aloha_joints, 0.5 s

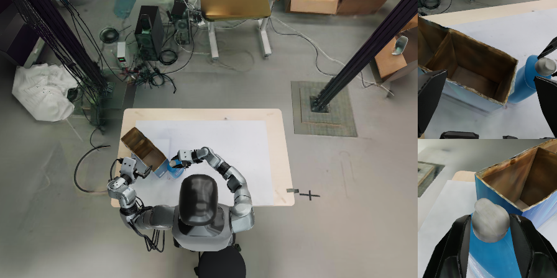R joints -65 -8 43 26 20 13 58, 247 150 186, -20 91 -37, 98 21 -1, 32. L joints -6 48 54 -42 1 85 -84, 222 279 257, 75 -33 -57, -36 -93 6, 82. Camera -17 -9 1191, 37 0 -93, 3 -100 2
[-0.103, 0.830, 0.935, -0.730, 0.019, 1.487, -1.465, 1.00, -1.131, -0.144, 0.750, 0.460, 0.349, 0.221, 1.007, 0.39]

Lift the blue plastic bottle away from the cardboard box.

[-0.103, 0.830, 0.935, -0.730, 0.019, 1.487, -1.465, 1.00, -1.054, -0.256, 0.677, 0.151, 0.392, 0.476, 0.835, 0.00]
